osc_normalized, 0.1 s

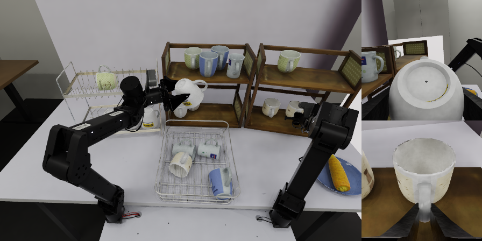R 456 -529 76, 88 -19 -44, -21 -98 0, 13. L 274 49 343, 16 -97 17, -98 -18 -9, 72. Camera -322 50 704, 76 2 -65, 2 -100 0

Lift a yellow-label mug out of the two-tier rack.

[0.000, 0.002, -0.003, 0.000, 0.000, 0.000, 1.00, 0.000, 0.000, 0.000, 0.000, 0.000, 0.000, 0.28]
